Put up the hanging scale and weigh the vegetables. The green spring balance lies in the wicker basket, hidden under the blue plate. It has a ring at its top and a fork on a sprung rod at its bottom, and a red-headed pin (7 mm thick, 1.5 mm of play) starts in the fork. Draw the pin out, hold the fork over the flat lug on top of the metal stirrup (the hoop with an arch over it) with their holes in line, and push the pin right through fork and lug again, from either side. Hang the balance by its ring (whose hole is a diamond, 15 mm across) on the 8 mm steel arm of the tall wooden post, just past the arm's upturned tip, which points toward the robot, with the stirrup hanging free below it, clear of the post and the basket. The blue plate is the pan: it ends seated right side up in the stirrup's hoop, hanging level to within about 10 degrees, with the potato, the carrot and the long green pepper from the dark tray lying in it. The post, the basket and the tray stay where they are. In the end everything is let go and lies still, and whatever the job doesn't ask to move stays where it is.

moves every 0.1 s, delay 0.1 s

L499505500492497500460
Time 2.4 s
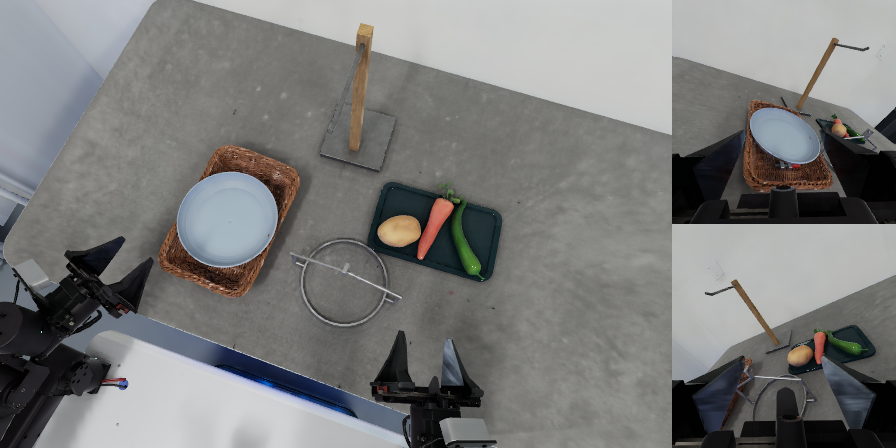C572 R533650255505510599586550490088 L419657291559515579577462450088

L498510500484493499460
L496516500474489499467
L494521501468486499486
L494523500465485499495
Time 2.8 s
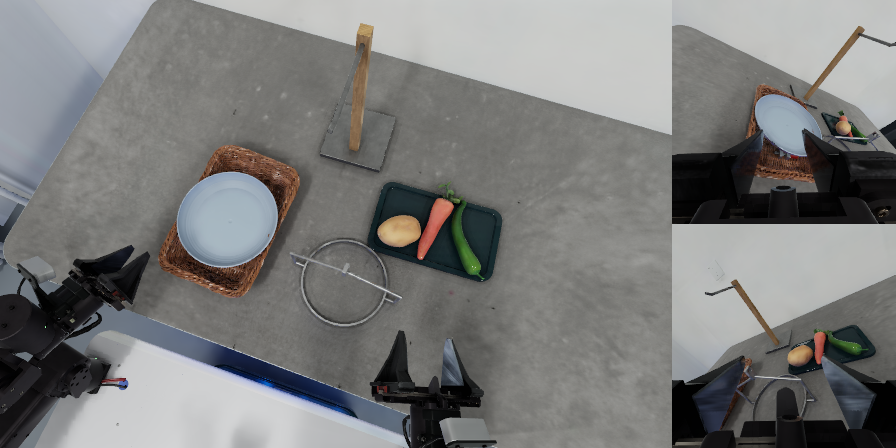C572 R533650255505510599586550490088 L418662291551538577581449471042

L494523499465485499500
L495522498465485498500
L495522498465485498500
L497522497465485498500
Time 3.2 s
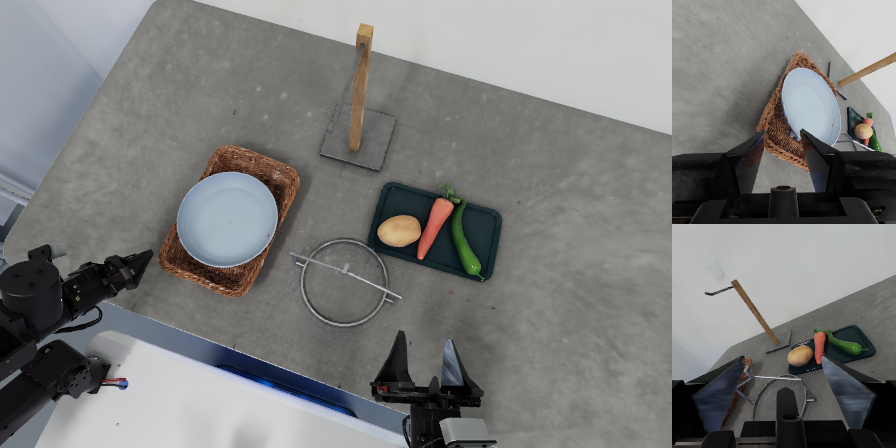C572 R533650255505510599586550490088 L416671292537570561582445513041

L498522496465486498500
L499524497468487498500
L500526497471488498500
L504527500481493499500
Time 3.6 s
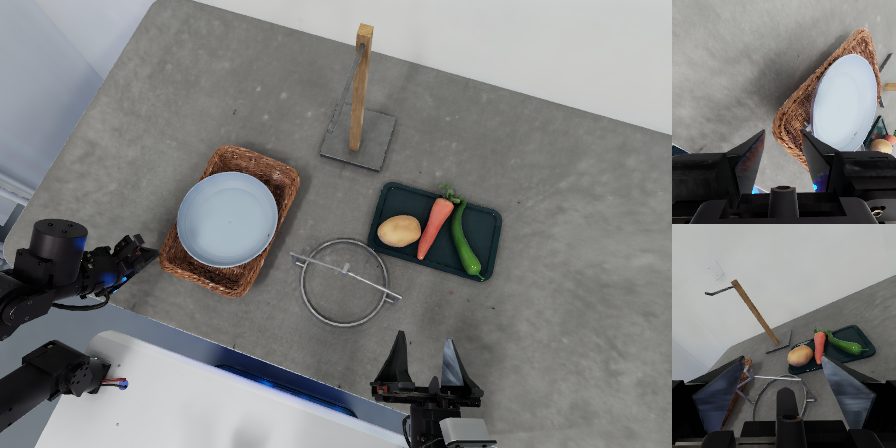C572 R533650255505510599586550490088 L415682291531590532576457549041

L507528503490496499500
L505521504497498499500
L502514502
L496508497
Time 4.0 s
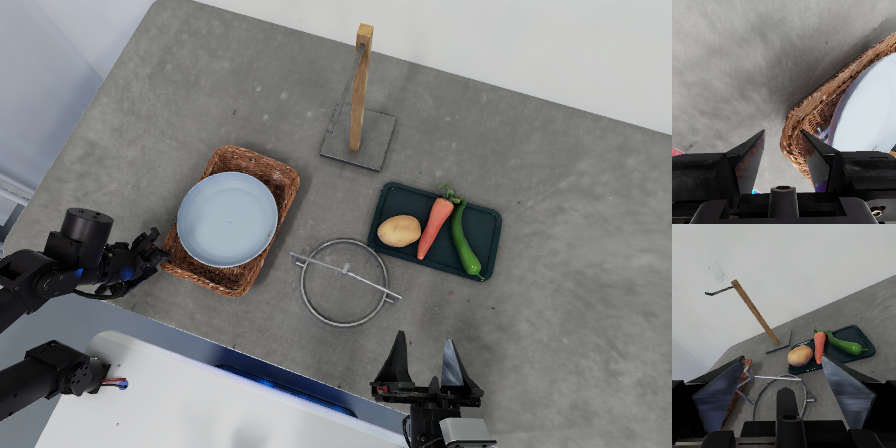C572 R533650255505510599586550490088 L417690291532591525573459554041

L491504494
L491504494
L494504495498501503500
L496504496498501502500
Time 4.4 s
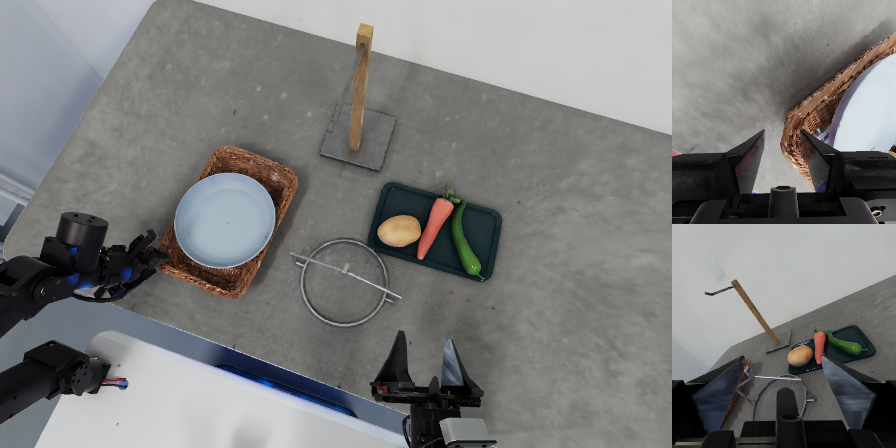C572 R533650255505510599586550490088 L416690291533591527573458554041

L496504496498501502500
L497504496498501503500
L497504496498500503500
L497503498
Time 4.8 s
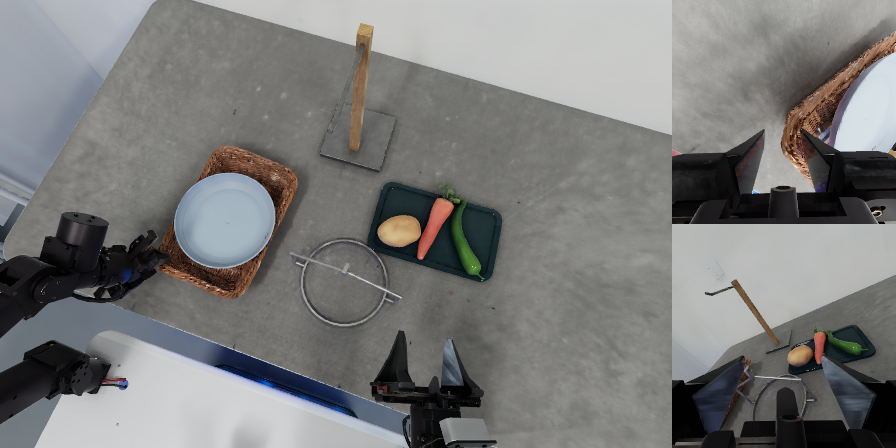C572 R533650255505510599586550490088 L416690291532591526573458554041

L497502499
L497502499
L497502499
L497502499
L497501499
L497501499
L498501499
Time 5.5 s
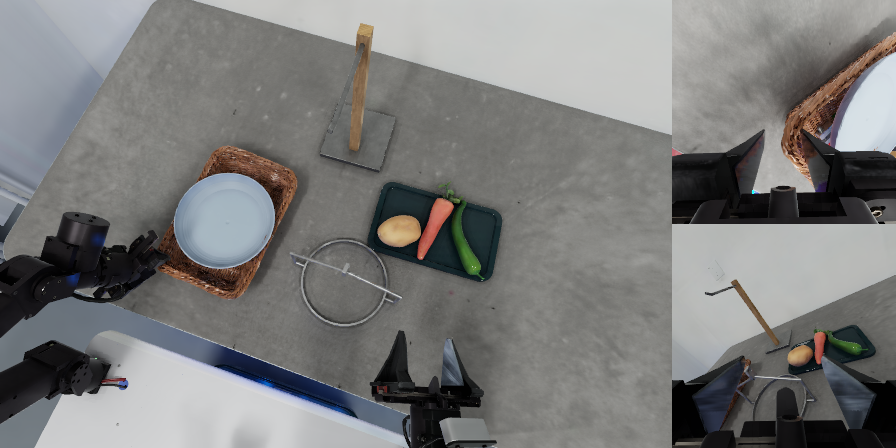C572 R533650255505510599586550490088 L415691291531591526574460554041

hold
hold
hold
L498500496
L496500492
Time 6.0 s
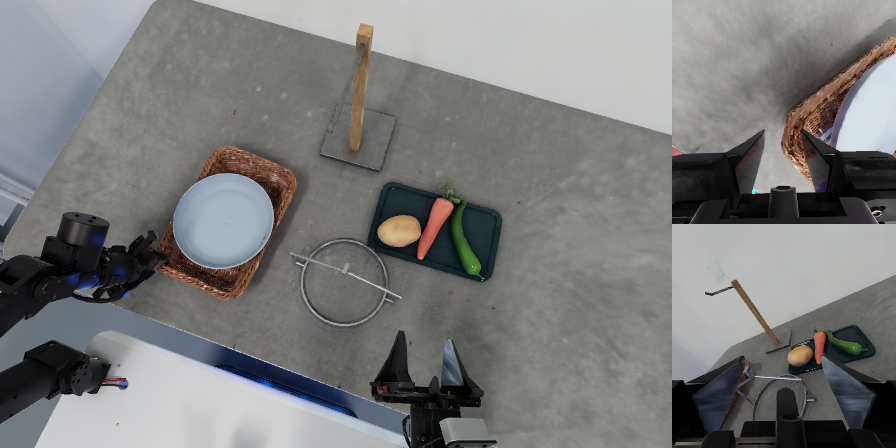C572 R533650255505510599586550490088 L414691290530592526574460554041

L497500493
L501500497
L503498500
L503498501
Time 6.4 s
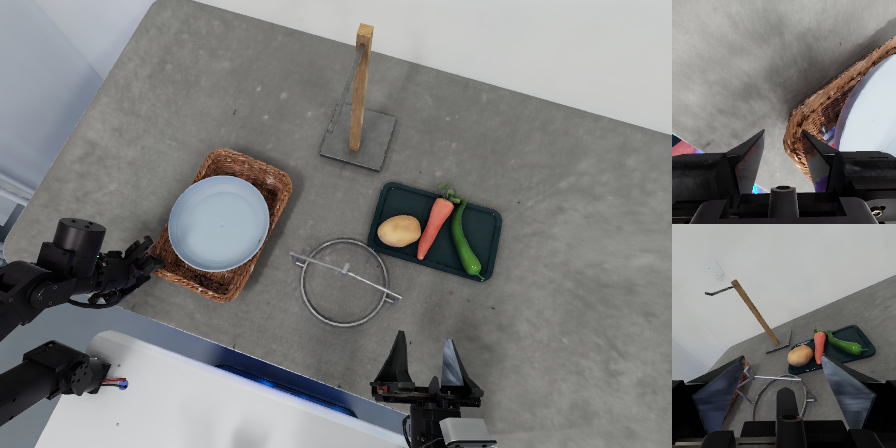C572 R533650255505510599586550490088 L413691288529592525574461555041

L503498500
L504498501
L504498501
L503498501
L503498501
L503498501
L503498501
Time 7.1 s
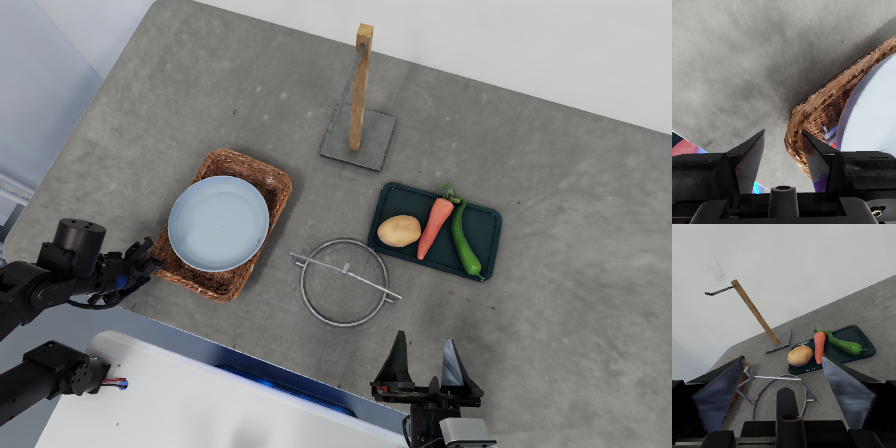C572 R533650255505510599586550490088 L413692288529592524574462555041

L502498502
L502499502
L501499502
L501499502
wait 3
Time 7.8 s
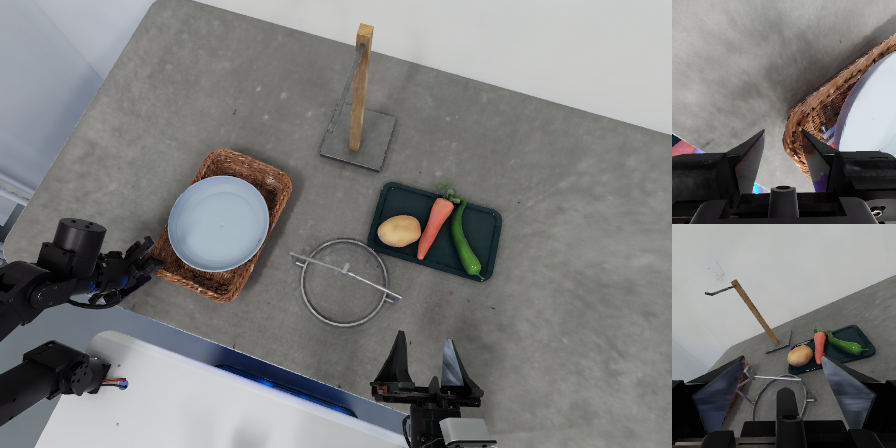C572 R533650255505510599586550490088 L413691288530592525574461555041

hold
L506500504
L511500508
L511499509
L507499507
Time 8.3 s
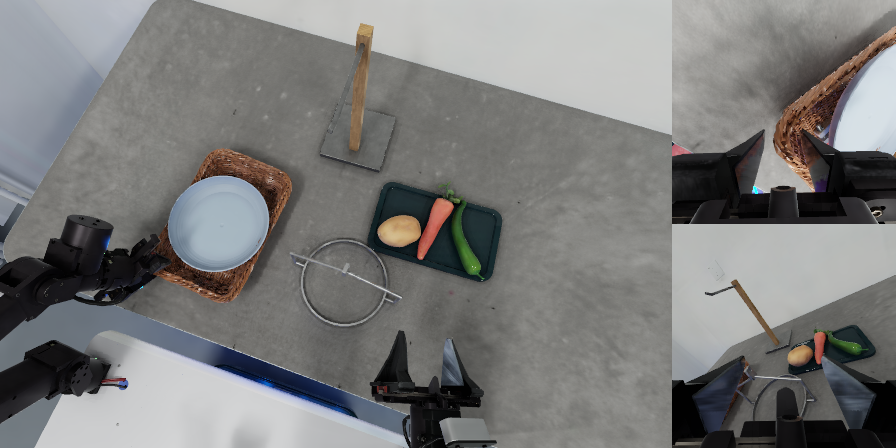C572 R533650255505510599586550490088 L417691290531592524574461554041

L504500505
L503500505
L502500504
L500500502
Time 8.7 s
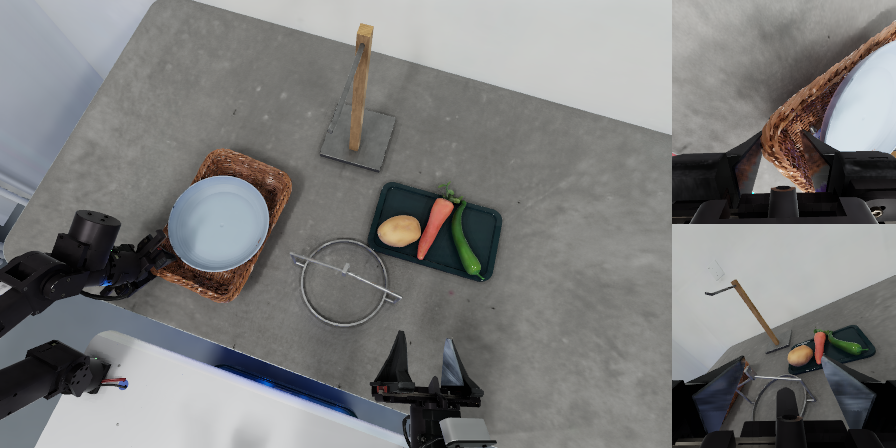C572 R533650255505510599586550490088 L418691291531592524574461554041

hold
hold
hold
L500500502
L502500502
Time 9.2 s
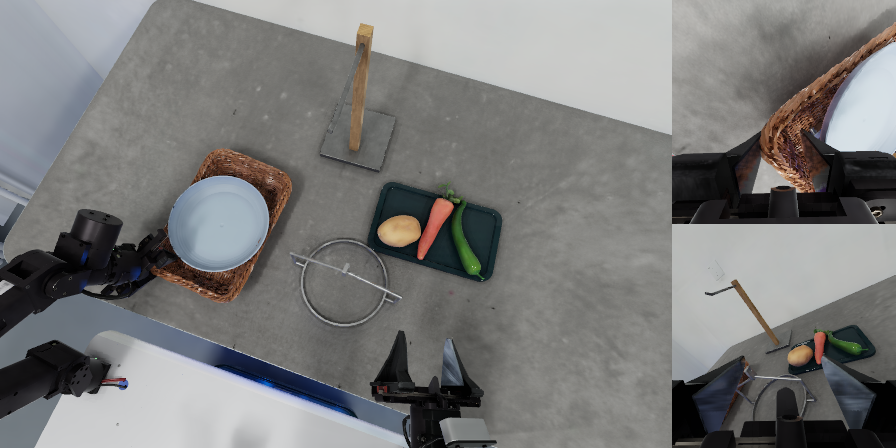C572 R533650255505510599586550490088 L418692291530592524574461555041

L497488498
L491475494
L498465495502497498484
L509461498503495496484
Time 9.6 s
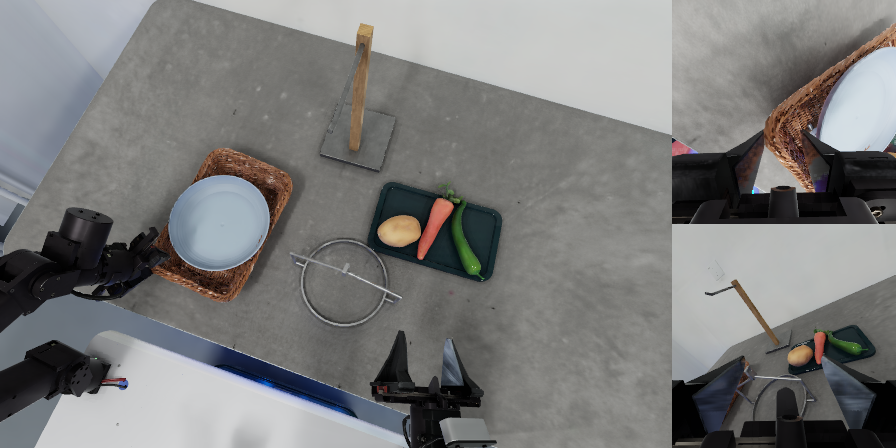C572 R533650255505510599586550490088 L416684290529592526573461556034

L517468504503493495491
L517481505502492496500
L509494502500494499500
L502497502500496500500
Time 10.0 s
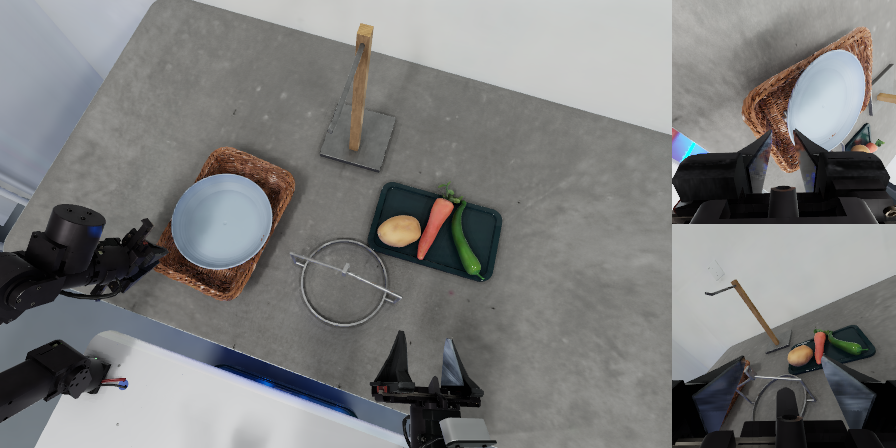C572 R533650255505510599586550490088 L423674292533589532567454559025

hold
hold
hold
hold
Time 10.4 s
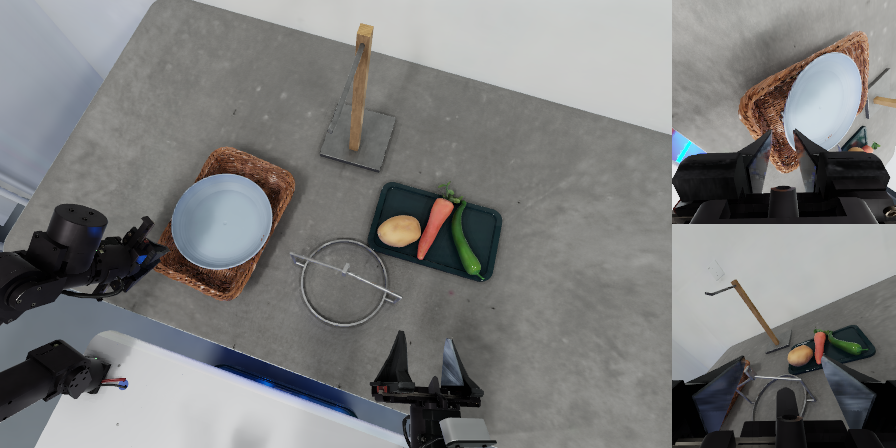C572 R533650255505510599586550490088 L423674292532589533566454560025

R508508509496496496460 L506513506
R516516518491492492460 L513527511
R521523528487485487474 L514530513
R525524535485480482492 L512525513
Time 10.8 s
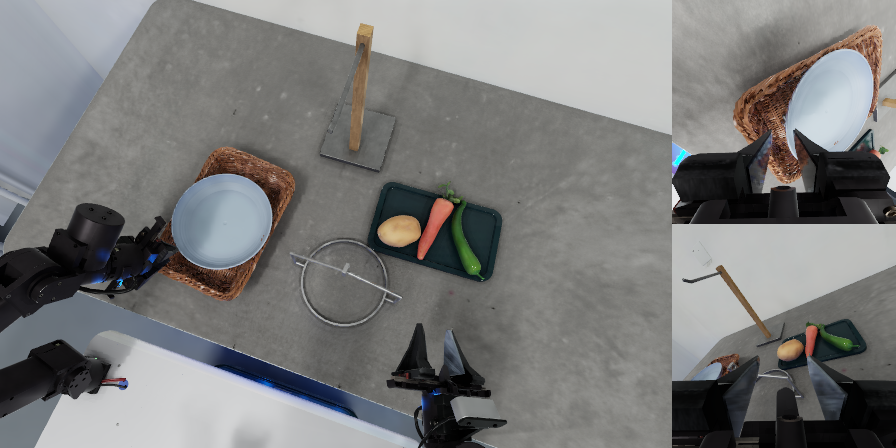C572 R540659261499525597589544489049 L426683294531590530567457561025

R530523539485478479500 L508513509502500498476
R532526539485478478500 L504503505502500499475
R532530538484478478500 L501500502501500499490
R532534537482478479500 L500501500500500500495
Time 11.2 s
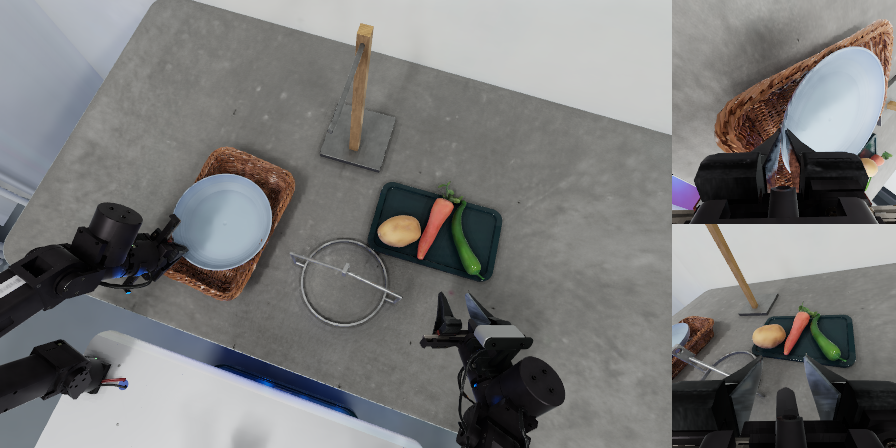C572 R553670276484549586597521506047 L428686297532589532566455560007

R531534535482479481500 L500501500500500500495
R530535532481481482500 L500501499500500500495
R521528522485485486500 L498487498502500497495
R513521514488489490500 L497474497504500495495
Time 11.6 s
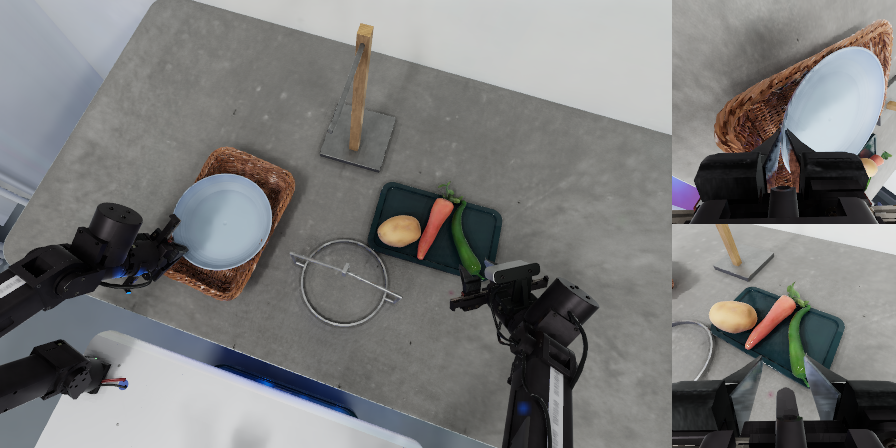C572 R566682290479571567596502527047 L427683296533588534565453560006

R505512506493494495500 L497470496505501494495
R500506501497497499500 L499471497505501494496
R498503499 L501482499503501496496
R499503500 L502492500
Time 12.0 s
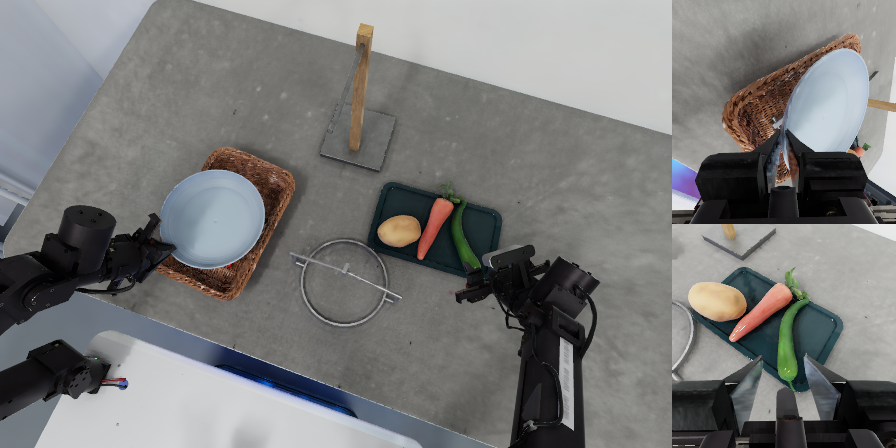C572 R567684291479574564595500531047 L426675295537584539562446557006

R499502500 L502496501
R498502500 L502496501
R498501500 L503496501
L503496501
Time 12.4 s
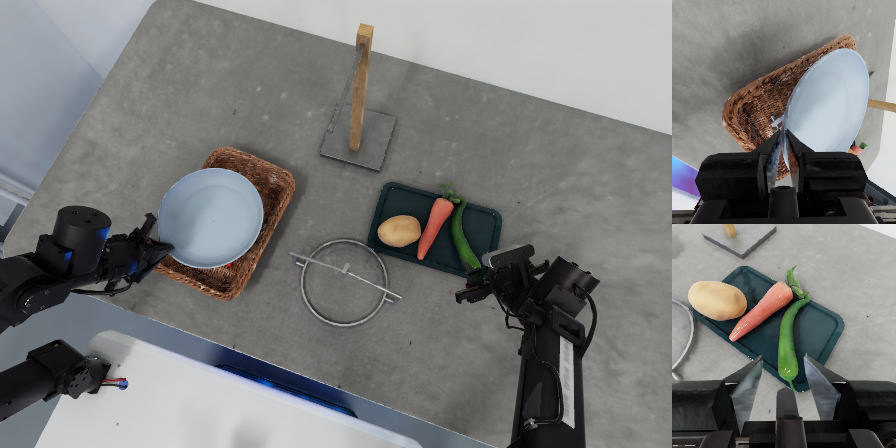C572 R566684291479575563595501531047 L426675295537584538562447558006

L503496501
L502497502
L501498501
hold
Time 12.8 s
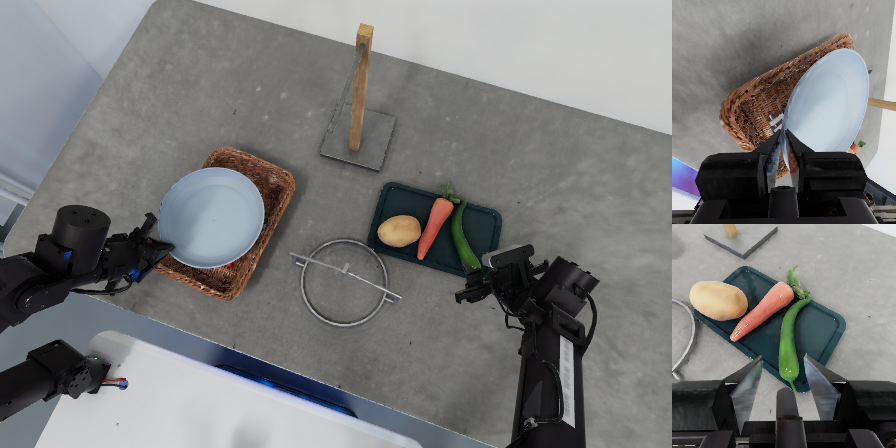C572 R566684291478574563595501531047 L426674295538584539562446557006

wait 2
R499510507500499500500 L507501489500501500496
R498520515500497500500 L514501477500502500496
R496526520500497499500 L522503460499503501496
R496525521 L526505450499502502496
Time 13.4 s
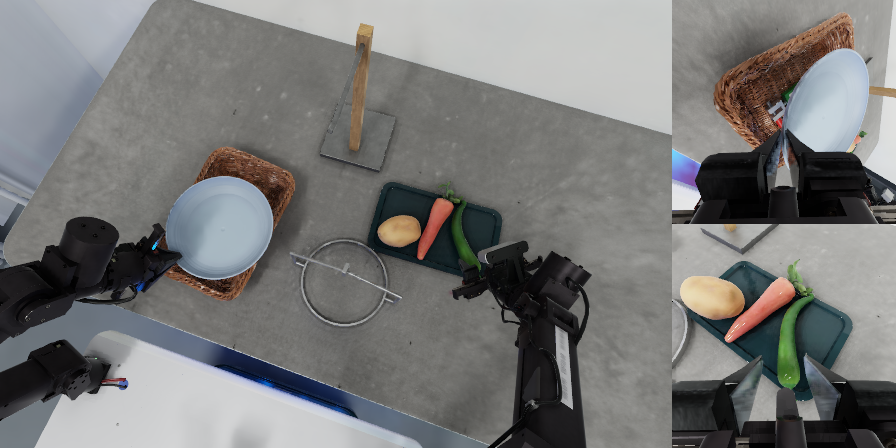C572 R565692296475575561594502535047 L435674284542583536566444551006

R497521519 L527506445499501502496
R498518516 L526506446499500502496
R500509509501501499460 L526506449500499501496
R501502504501500499460 L528505451500498501496
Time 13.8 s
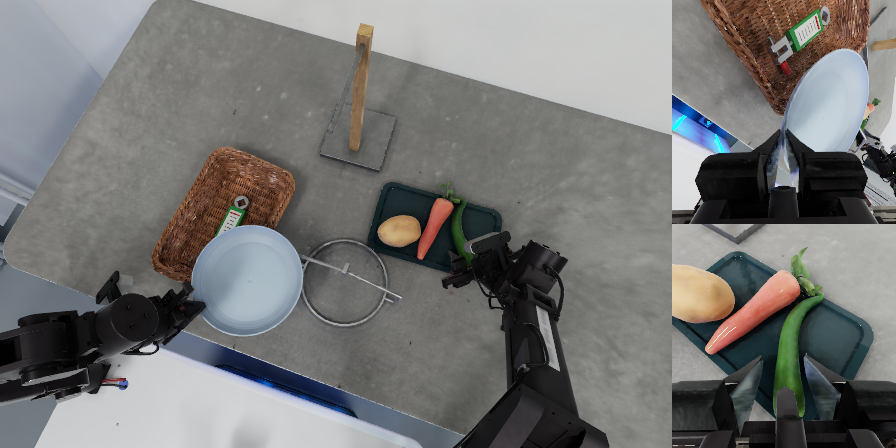C572 R563698300475575562594502535032 L446676263544584532570446547006

R502500502500501499475 L538507462501495500496
R502500501500501500484 L546511471501493500496
R501501500500501500484 L553516488502492499496
R501501500500501500484 L556520501502491499496
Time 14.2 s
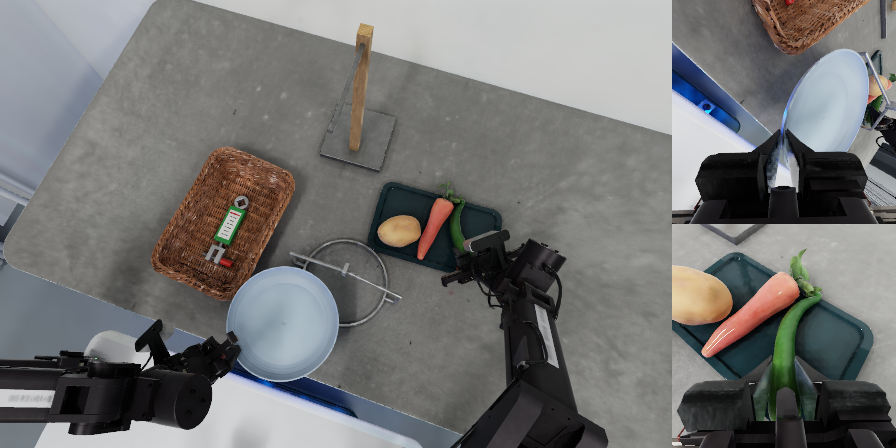C572 R564698301476574562594501535023 L464681250541586532571449549006

R502485498 L551521524503491499496
R502469495 L544522539502492499496
R502461495 L532520543502494500496
R502464496 L526518537502497501496
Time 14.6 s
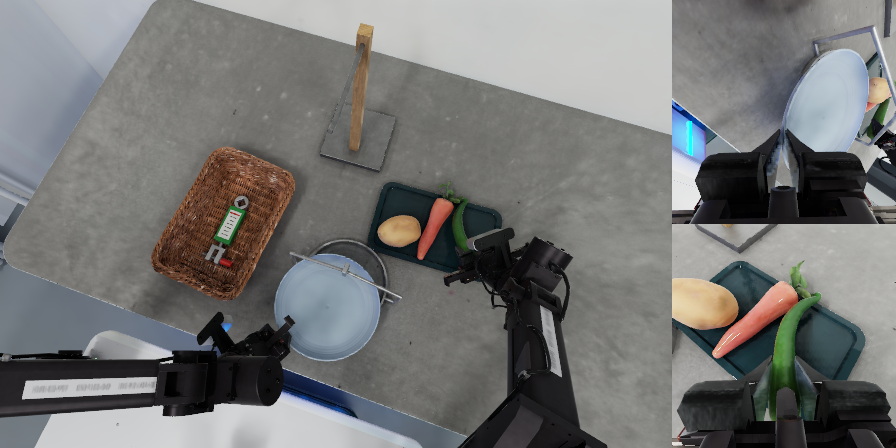C572 R565687300477574563594501534023 L483690263539585537564447556006

R499482495 L516514527
R498494497 L509512521
R499498499 L502508511
R499498500 L499505505
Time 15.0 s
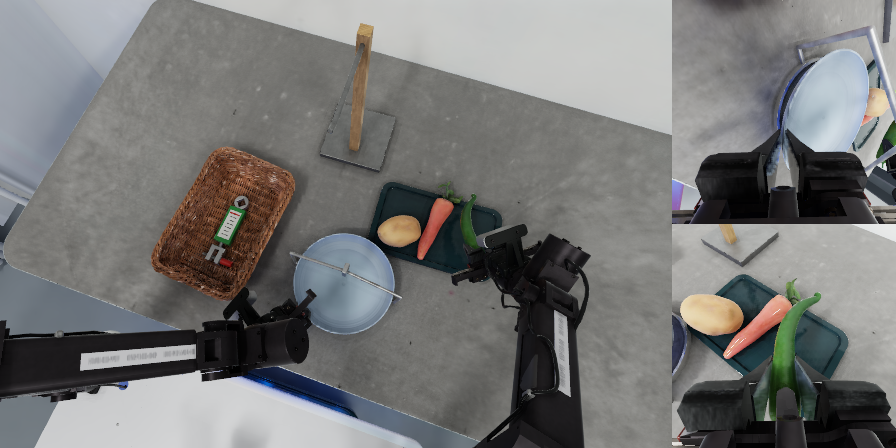C572 R565685299477575562594502534023 L487693269538584537564446556006

R499498500 L497503501
R499498500 L497503501
R499498500 L497503501
R500498500 L497503501
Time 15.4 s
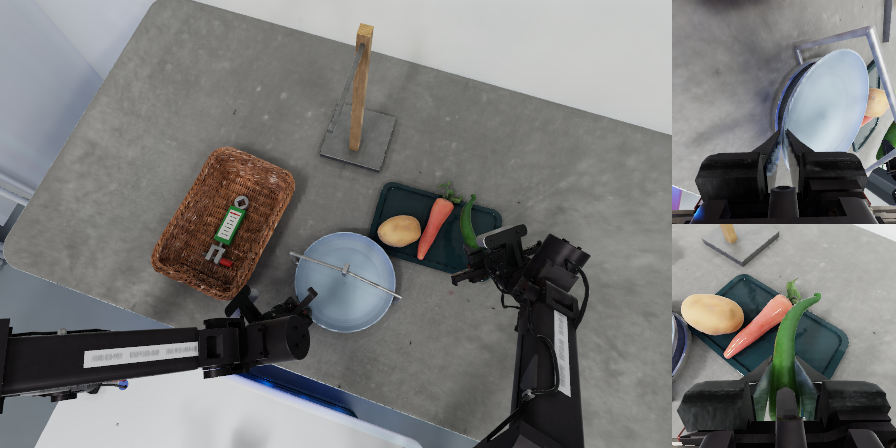C572 R565685299476575562594502534023 L487693269539584537564446555006

R500498500 L497503501
L497502501
L497501501
L498501501
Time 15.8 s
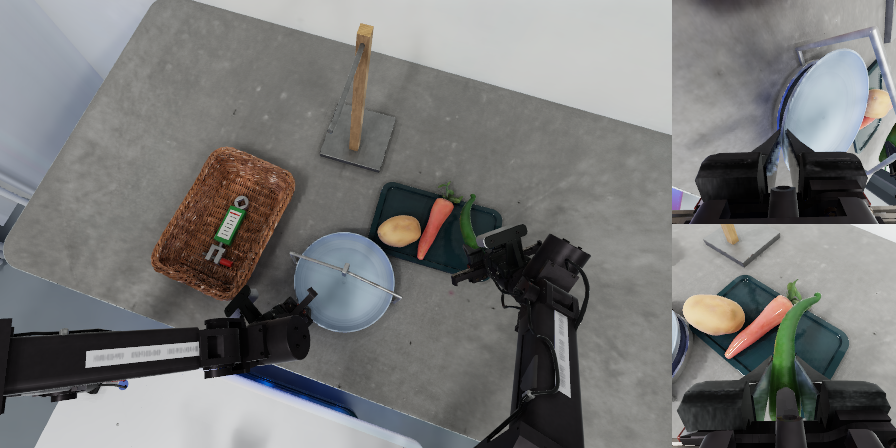C572 R565684299476575562594502534023 L487694270538585538564447555006

hold
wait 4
R490498488500502500490 L501506501
R480496476500505500490 L503512503
R469495461499509500490 L503509502500500499516
